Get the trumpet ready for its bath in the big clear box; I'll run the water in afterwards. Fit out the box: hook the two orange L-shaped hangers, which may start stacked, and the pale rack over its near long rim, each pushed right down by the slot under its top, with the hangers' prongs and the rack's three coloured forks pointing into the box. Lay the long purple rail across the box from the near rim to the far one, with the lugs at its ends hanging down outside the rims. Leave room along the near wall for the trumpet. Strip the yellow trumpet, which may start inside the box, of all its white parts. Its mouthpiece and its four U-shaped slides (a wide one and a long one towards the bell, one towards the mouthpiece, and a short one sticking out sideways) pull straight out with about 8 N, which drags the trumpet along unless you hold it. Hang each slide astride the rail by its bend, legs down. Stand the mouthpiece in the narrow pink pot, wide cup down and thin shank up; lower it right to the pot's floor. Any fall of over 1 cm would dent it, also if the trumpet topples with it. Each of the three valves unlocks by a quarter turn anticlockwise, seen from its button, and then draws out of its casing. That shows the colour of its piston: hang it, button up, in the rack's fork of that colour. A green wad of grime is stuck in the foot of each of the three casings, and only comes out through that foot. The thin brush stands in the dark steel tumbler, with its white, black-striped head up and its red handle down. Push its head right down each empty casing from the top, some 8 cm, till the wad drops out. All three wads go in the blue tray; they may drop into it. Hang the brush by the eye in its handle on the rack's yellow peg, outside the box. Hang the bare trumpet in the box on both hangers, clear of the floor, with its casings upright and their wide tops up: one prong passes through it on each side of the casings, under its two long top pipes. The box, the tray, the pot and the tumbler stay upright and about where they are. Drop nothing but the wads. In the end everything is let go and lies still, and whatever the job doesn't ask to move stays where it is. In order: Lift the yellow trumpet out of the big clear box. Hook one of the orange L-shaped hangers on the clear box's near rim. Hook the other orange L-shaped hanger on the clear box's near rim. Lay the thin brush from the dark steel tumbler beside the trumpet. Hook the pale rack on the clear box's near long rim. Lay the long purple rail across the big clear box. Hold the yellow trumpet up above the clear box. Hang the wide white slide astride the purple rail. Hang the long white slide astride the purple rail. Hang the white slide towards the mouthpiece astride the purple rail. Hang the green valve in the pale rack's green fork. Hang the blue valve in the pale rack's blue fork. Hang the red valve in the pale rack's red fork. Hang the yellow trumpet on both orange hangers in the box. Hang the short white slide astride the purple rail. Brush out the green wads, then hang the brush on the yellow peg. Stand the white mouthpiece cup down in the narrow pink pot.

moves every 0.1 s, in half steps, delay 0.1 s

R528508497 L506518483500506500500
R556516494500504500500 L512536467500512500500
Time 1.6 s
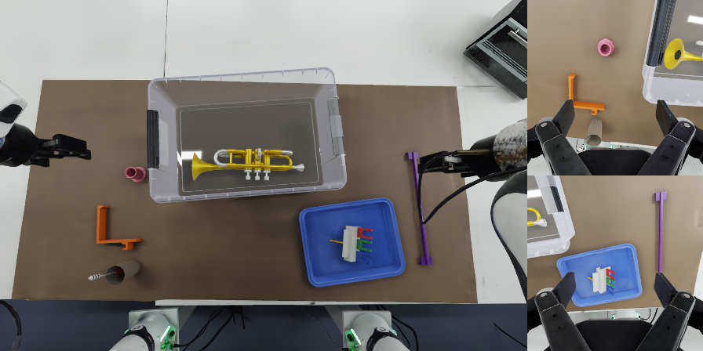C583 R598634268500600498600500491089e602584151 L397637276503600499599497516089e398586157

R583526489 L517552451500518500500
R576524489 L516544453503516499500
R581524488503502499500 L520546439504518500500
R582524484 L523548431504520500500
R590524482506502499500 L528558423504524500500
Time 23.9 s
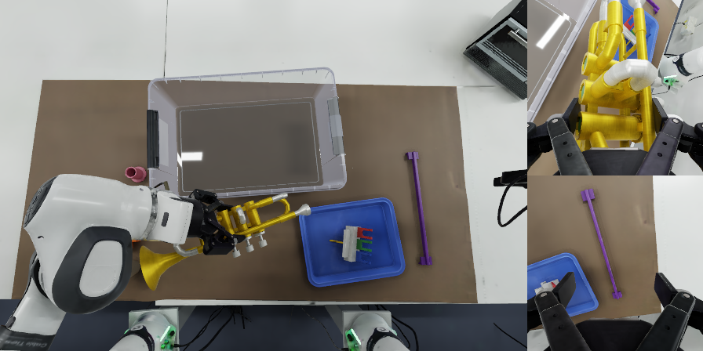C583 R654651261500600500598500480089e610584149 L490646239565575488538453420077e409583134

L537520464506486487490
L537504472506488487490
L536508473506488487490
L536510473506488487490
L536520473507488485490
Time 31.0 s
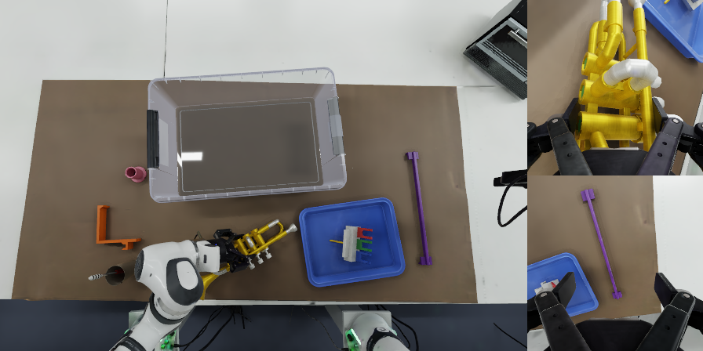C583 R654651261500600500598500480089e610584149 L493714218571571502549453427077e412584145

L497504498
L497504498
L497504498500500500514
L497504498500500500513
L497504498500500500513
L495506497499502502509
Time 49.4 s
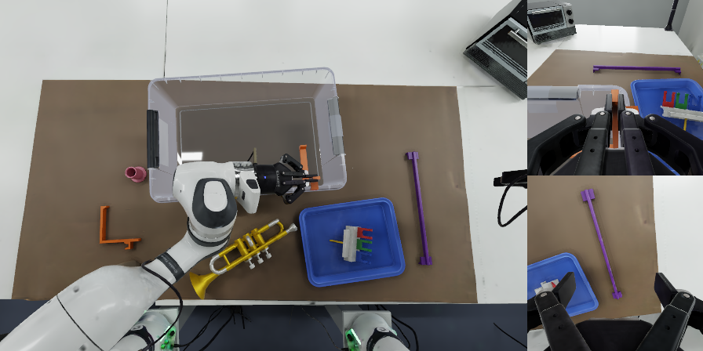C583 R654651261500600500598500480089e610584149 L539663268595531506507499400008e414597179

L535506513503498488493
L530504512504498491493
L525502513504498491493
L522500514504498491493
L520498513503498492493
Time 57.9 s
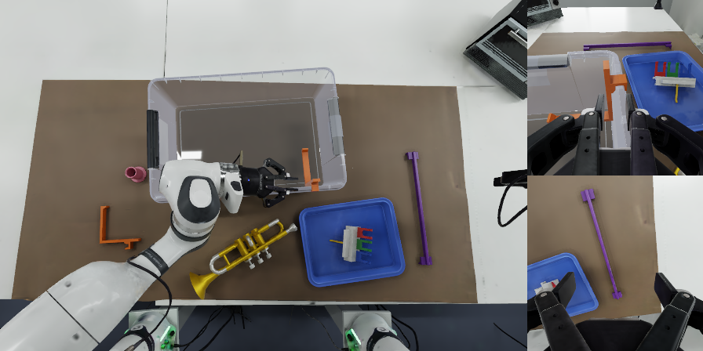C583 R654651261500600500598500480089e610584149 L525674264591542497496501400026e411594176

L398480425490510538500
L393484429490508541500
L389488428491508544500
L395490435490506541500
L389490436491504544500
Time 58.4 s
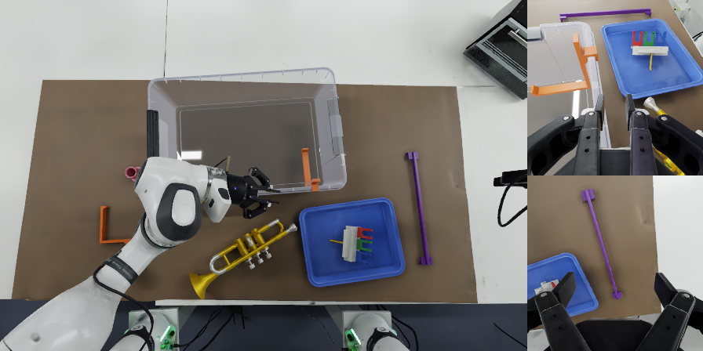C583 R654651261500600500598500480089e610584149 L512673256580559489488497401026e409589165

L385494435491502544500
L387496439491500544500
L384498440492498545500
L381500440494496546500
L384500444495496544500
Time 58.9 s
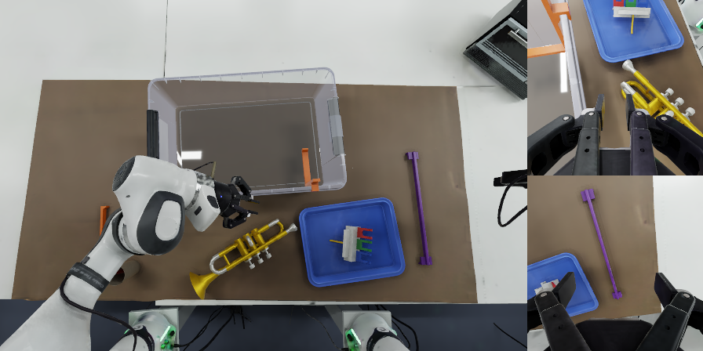C583 R654651261500600500598500480089e610584149 L497674248564575483483491402026e408586157

L379502444495494544500
L377504444496494547500
L375506446496492547500
L374508448497490546500
L373508449499490547500
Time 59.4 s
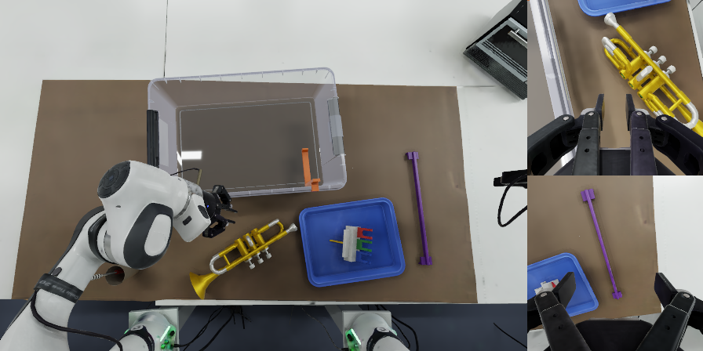C583 R654651261500600500598500480089e610584149 L481677242544588480483486402026e408584149

L371510450499488547500
L371512450500488548500
L369512452503486547500
L369514452503486547500
L396506459503486535500
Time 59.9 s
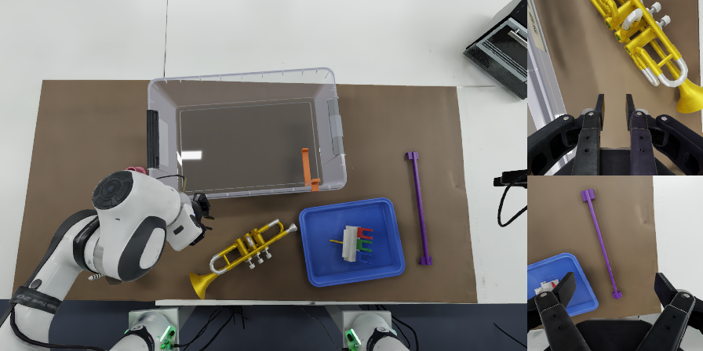C583 R654651261500600500598500480089e610584149 L463682237522595480486483403026e408584143

L396506459505486537500
L388510459506486539500
L377514459508484543500
L396508462508484536500
L393510462509484537505
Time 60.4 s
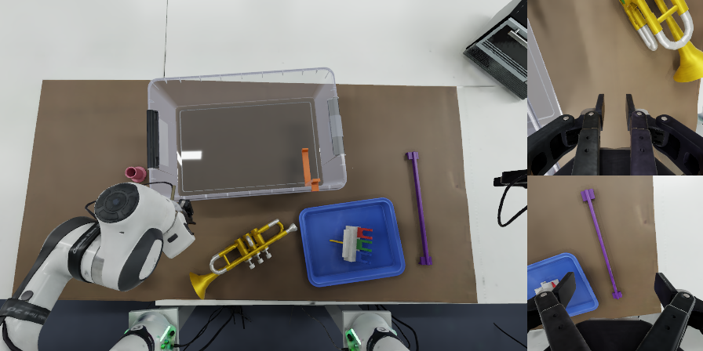C583 R654651261500600500598500480089e610584149 L449687234505598481490482402026e409583138

L390514465511486538505
L380520465513486542500
L398514470513486535500
L397518472515484536500
L394522472517484537500
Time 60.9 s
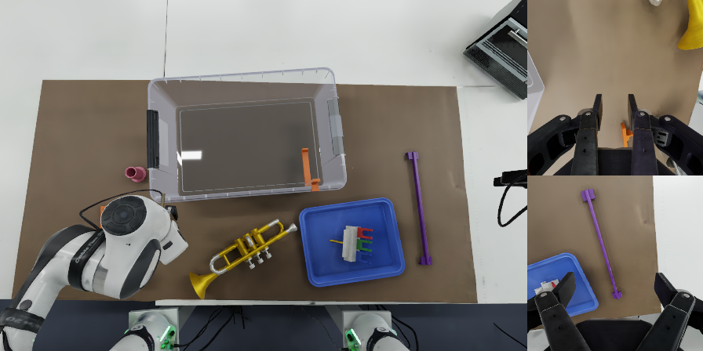C583 R654651261500600500598500480089e610584149 L435692230489598483494482402031e409583134

L384526473520486539500
L402518475517486532500
L398520474519486534500
L393522474521486535500
L388526475522486536500
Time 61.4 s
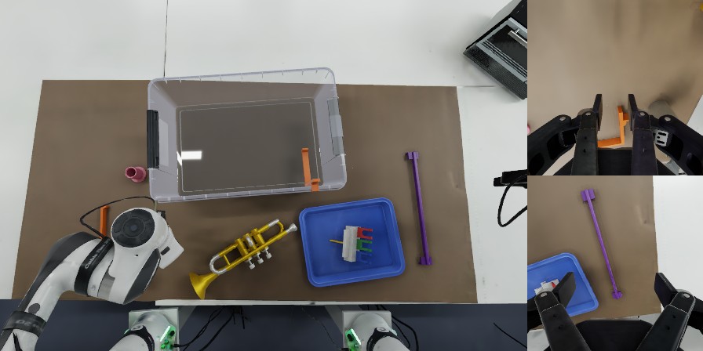C583 R654651261500600500598500480089e610584149 L422699227474596487497486401031e410584132

L401520477520488532500
L410516478519488529500
L417510482519488526500
L423508483518488524500
L427504484518488524500
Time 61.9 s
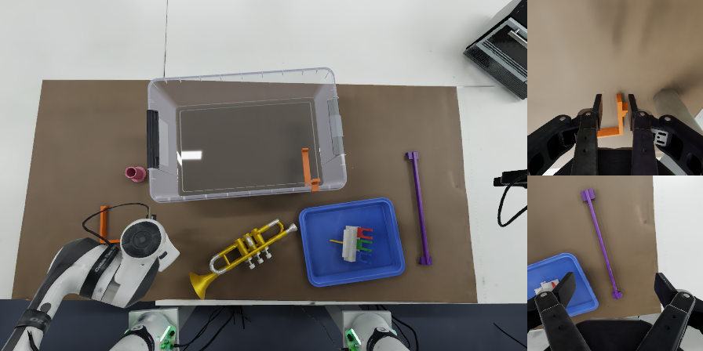C583 R654651261500600500598500480089e610584149 L411707225463593491499490400031e411584131

L433500486518488521500
L439496487516490520500
L443494489517490518500
L444492490515490517500
L444492490515490517500
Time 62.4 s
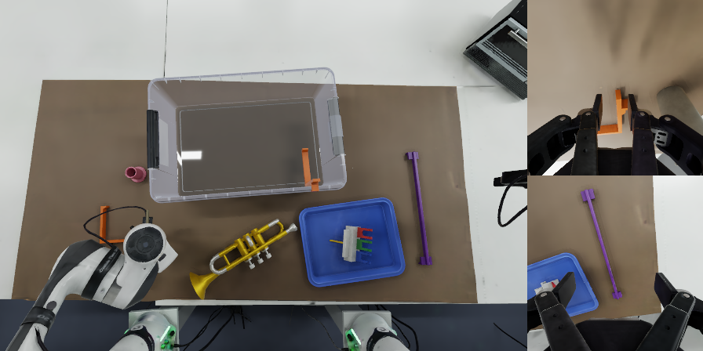C583 R654651261500600500598500480089e610584149 L406711224458591494500493400031e412584131

L444492490515490517500
L450490492515488517500
L456486491515488514500
L460484491513490513500
L462482492514490511500
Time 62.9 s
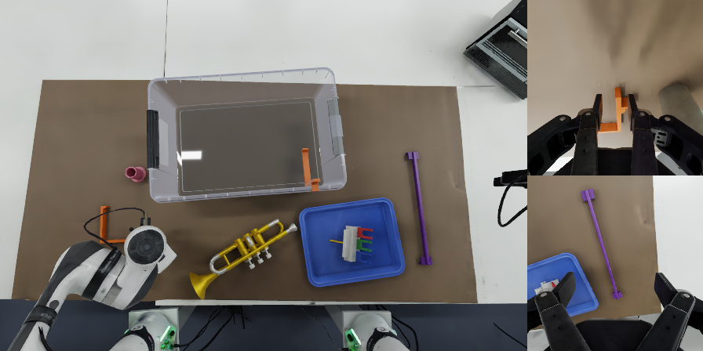C583 R654651261500600500598500480089e610584149 L404712224456590494501494400031e412584131

L461482494514490511500
L462482492514490511500
L467482493512492510500
L476482496509494508500
L487484499507498504500
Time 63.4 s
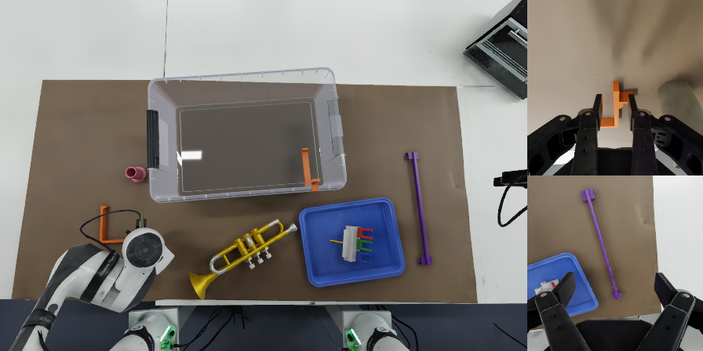C583 R654651261500600500598500480089e610584149 L400711223453588496504498400031e413584129

L496488502
L501496503
L503502502
L505504503
L506506502
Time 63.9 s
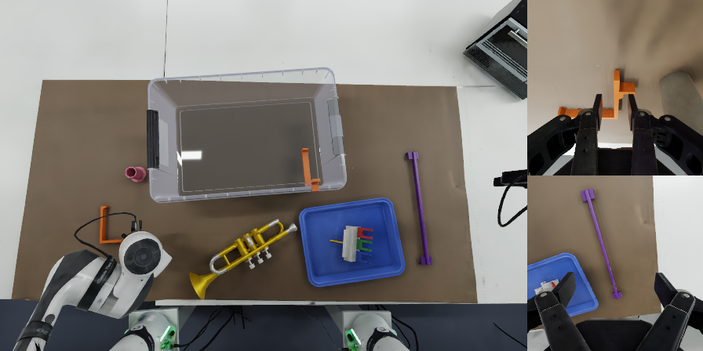C583 R654651261500600500598500480089e610584149 L398709223451587499505501400031e415585125

L506506502
L506506502
L506506502
L506506502
L506506502
L506506502
L504504500
L503504502
L503500502
L502498504
L502498504
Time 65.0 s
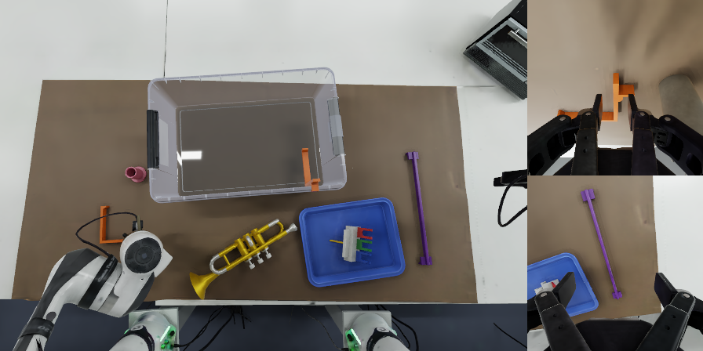C583 R654651261500600500598500480089e610584149 L399710223452588498505500400031e414585126

hold
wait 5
L492514495499502502500
L484530492500502504500
L481530493
L477538495
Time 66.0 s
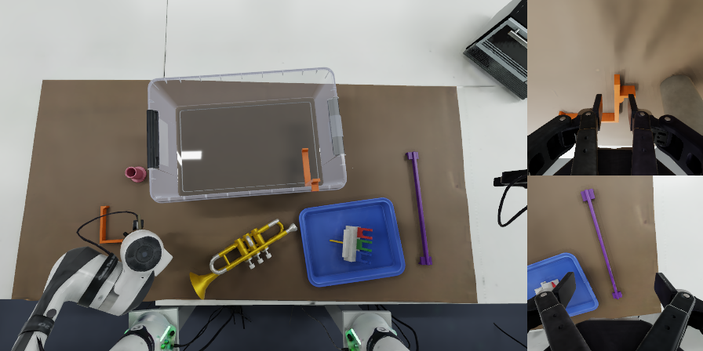C583 R654651261500600500598500480089e610584149 L399711223452587498504499400031e414584128

L475538498
L474536500
L478528500504496500500
L481524500504496500500
L481522500506496502500
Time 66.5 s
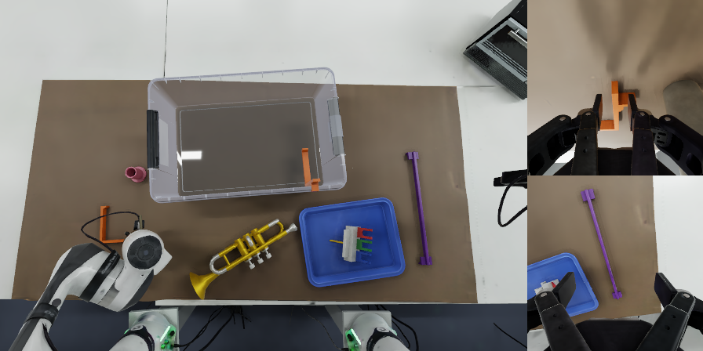C583 R654651261500600500598500480089e610584149 L396716222451587497502497400031e413584132

L479522499506496502500
L479524499506496502500
L479524499506496502500
L482522498506496502500
L487516499506496502500
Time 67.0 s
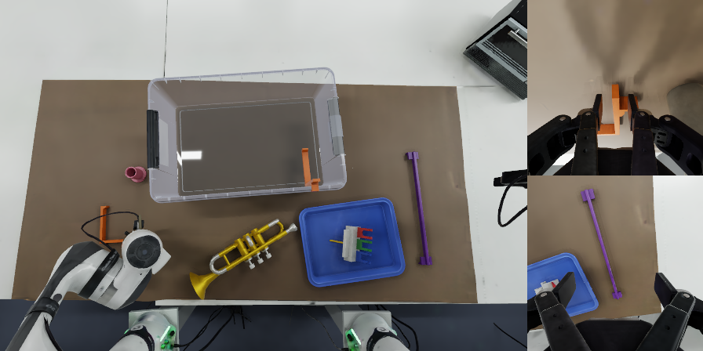C583 R654651261500600500598500480089e610584149 L395719222451587497502498400031e412584134

L488512500505496503500
L488508500505496503500
L490506501506496502500
L490506501506494502500
L491506499504496500500
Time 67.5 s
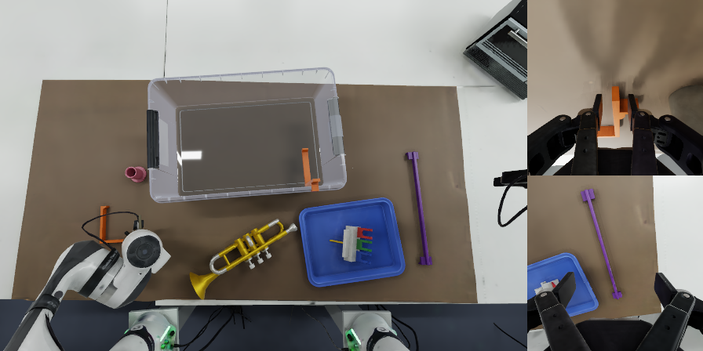C583 R654651261500600500598501480089e610584149 L394720222451587498503499400031e412584136

L495504497503498502469
L499502497502500501469
L501500498502500501471
L500498500500500500486
L500498500500500500493
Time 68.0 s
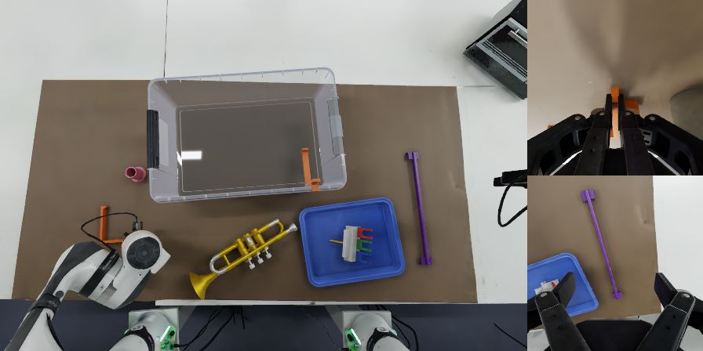C583 R654651261500600500598501480089e610584149 L393721222451587498504500400008e412584135

L500498500500500500493
L500498500500500500493
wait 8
L500468500
L500438500
L500408500
L498384499
L505372503500504500493
L515370507500504496493
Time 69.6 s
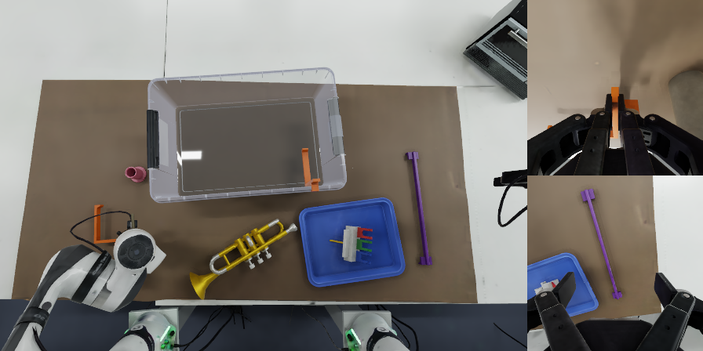C583 R654651261500600500598501480089e610584149 L392712224451587498505500400008e413584129

L534368529500504486493
L550368549499502476493
L563370564497502467493
L572372573495504463493
L580378575494504461493
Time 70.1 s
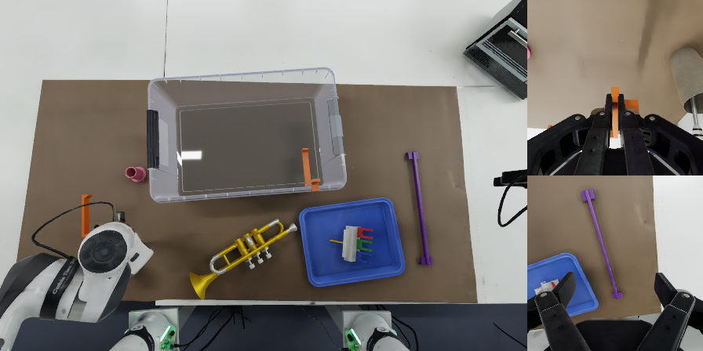C583 R654651261500600500598501480089e610584149 L398688232459591501506504400008e413585120

L585386579493504460493
L594396582492504457493
L600402586492506454493
L607408588491506451493
L612410589490506449493
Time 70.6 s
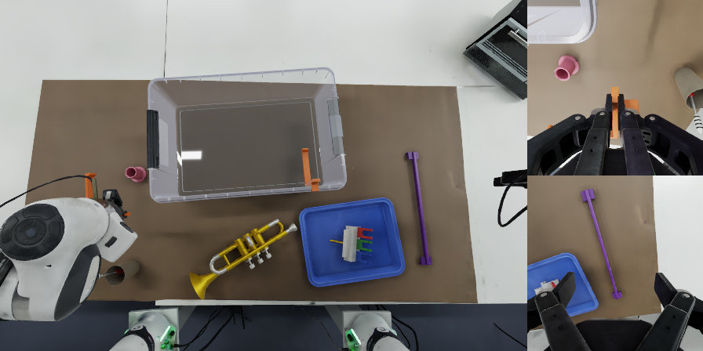C583 R654651261500600500598501480089e610584149 L413664248483598505507506400008e409584127

L621414585491508447493
L627418584492508445493
L623434572492508450493
L614446559493510452493
L606456549494510458493
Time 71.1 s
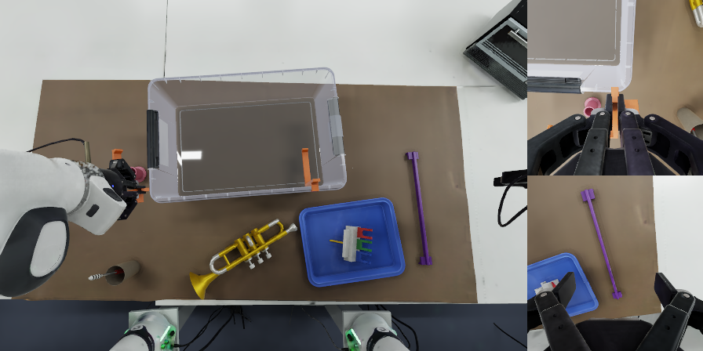C583 R654651261500600500598501480089e610584149 L431651261510599505509505401008e406583138

L581470533495510468493
L583476527495510468493
L591478525495510463493
L604478527497510460493
L582484524499508468493
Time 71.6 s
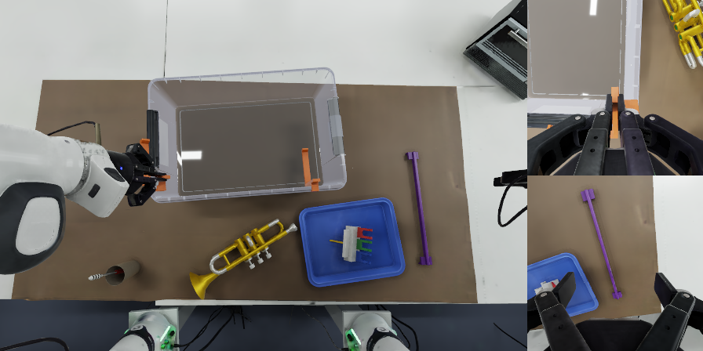C583 R654651261500600500598501480089e610584149 L446645267530595505509502400008e405584146

L586492525502508468493
L594498525501508465493
L606500523502508461493
L583502518501508469493
L587512513502508471493
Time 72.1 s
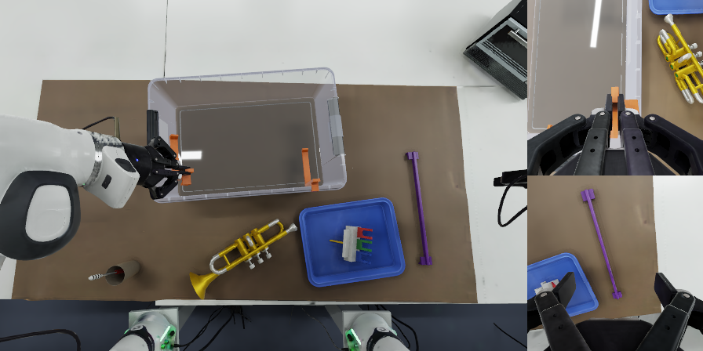C583 R654651261500600500598501480089e610584149 L460644271547588505509500400008e404584150

L592518509503508466493
L606522506505506463493
L586522503502506471493
L587528499504506472493
L590530496502506471493
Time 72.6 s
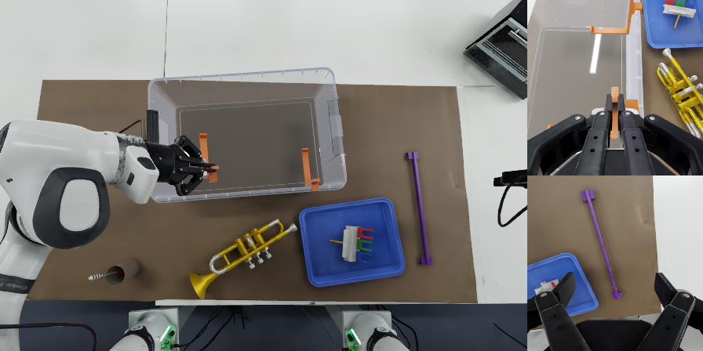C583 R654651261500600500598501480089e610584149 L474647272562579505509500400008e405585153

L599536495504506467493
L583532494503506473493
L582536491505504474493
L585538490504504472493
L589540488505504470493
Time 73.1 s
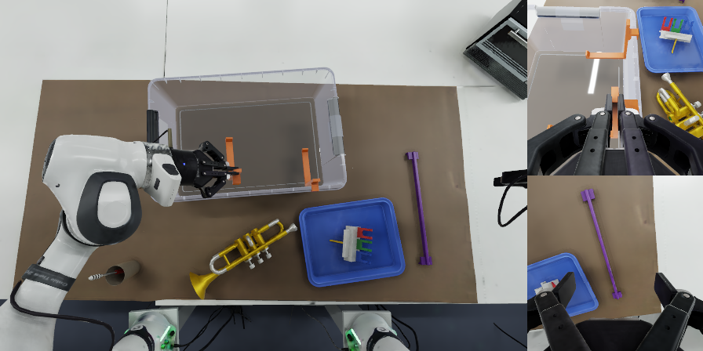C583 R654651261500600500598500480089e610584149 L488653271573568506509499400008e406585155

L576538489504504476493
L568536491504504479493
L560530491505504482493
L555526492505504482493
L550522492505504484493
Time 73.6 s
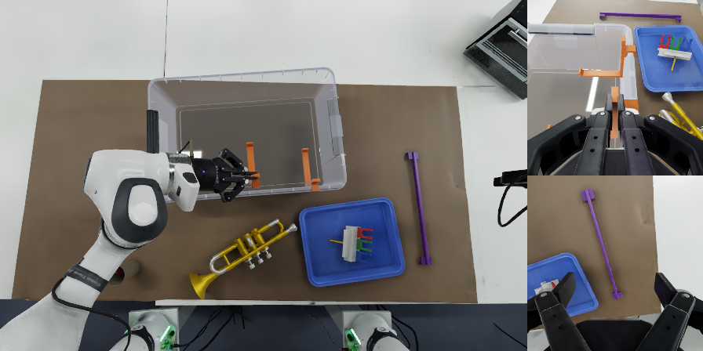C583 R654651261500600500598500480089e610584149 L499660269581559506508499400008e407586158

L545520493504502486493
L541516495503502488493
L537512495503502488493
L535512497505504489493
L534512496505504489493
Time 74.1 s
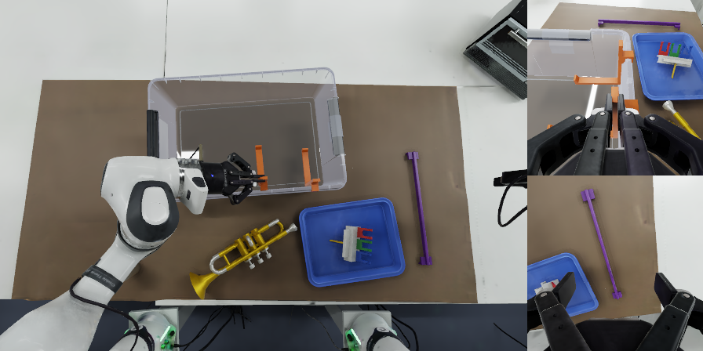C583 R654651261500600500598500480089e610584149 L504663268584554506508498400008e408587161

L535512497504504491493
L530510498504502491493
L527506498504502493493
L522502500504502493493
L520500499504502493493
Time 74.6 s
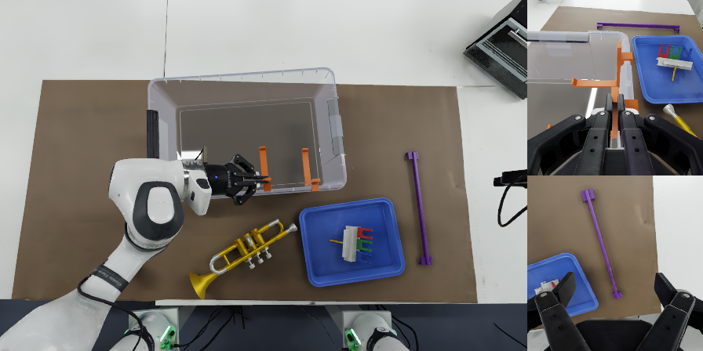C583 R654651261500600500598500480089e610584149 L506665268585552506508498400008e408588162

L520500499504502493493
L520500499504502493493
L517502499
L512502500
L503500502
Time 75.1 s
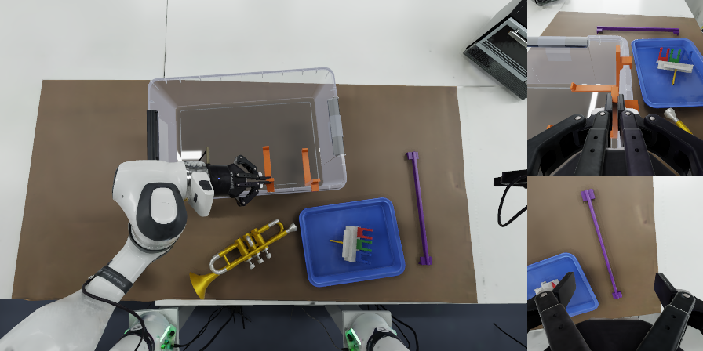C583 R654651261500600500598500480089e610584149 L508665267586550506508500400008e409588162

L500498504
L498496503
L500496504
L501496503
L502496501
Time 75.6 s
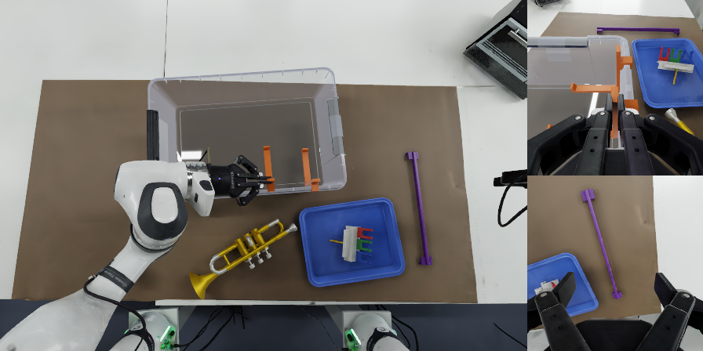C583 R654651261500600500598500480089e610584149 L508665268586550507508500400008e409588163

L502496501
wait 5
L499506497
L499512494
L499512494
L498516492
L497520491
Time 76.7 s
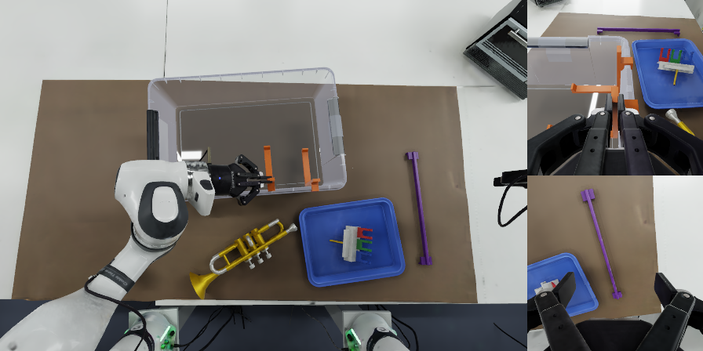C583 R654651261500600500598500480089e610584149 L508665268587550506508500400008e409588163

L497518491
L495522490
L494522491
L494518491
L494520494
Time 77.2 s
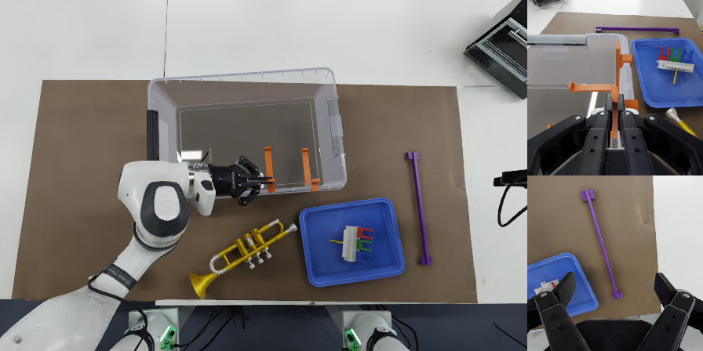C583 R654651261500600500598500480089e610584149 L509668267587549506507499400008e409588164

L494522494
L494524494
L494526494
L494528494
L495526497
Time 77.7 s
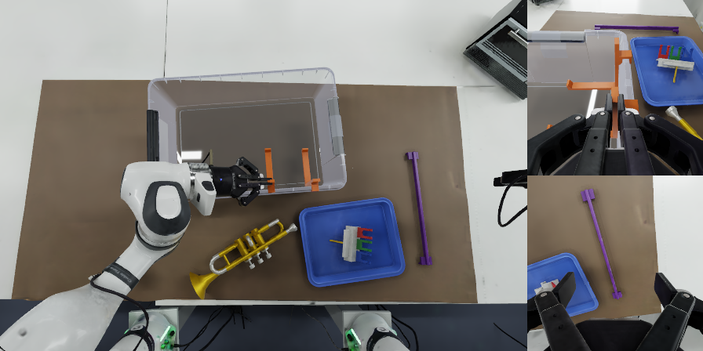C583 R654651261500600500598500480089e610584149 L509670267587549505507499400008e409589165

L495526497
L495526497
L493528496
L494534494
L494540494
